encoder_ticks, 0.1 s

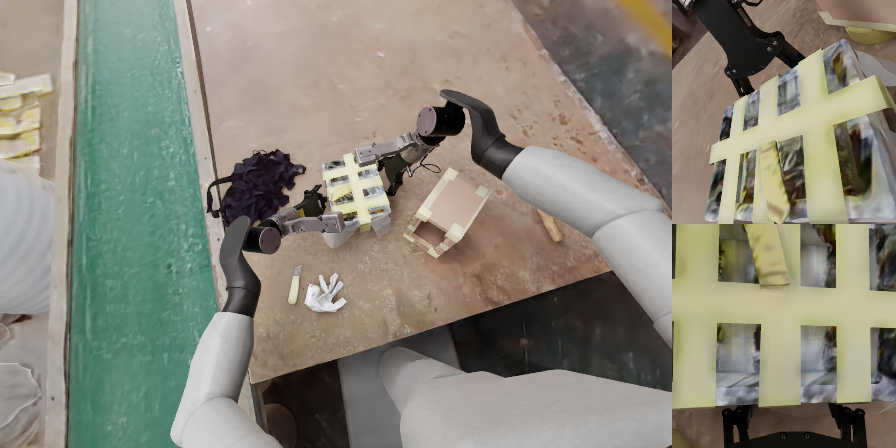R joints 69 6 -82 -35 11 16 63, 555 -4 59, 4 37 -93, 100 7 7, 71. L joints -22 41 34 -75 13 -13 -36, 530 170 56, 53 -62 -57, -77 -8 -64, 0. Camera 186 164 778, 34 -1 -94, -17 -98 -5
2837,2111,1117,1653,2175,2232,2763,71,1793,2511,2440,1191,2198,1895,1636,0

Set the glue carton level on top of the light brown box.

2838,2108,1129,1637,2185,2224,2760,71,1793,2502,2441,1175,2189,1891,1634,1
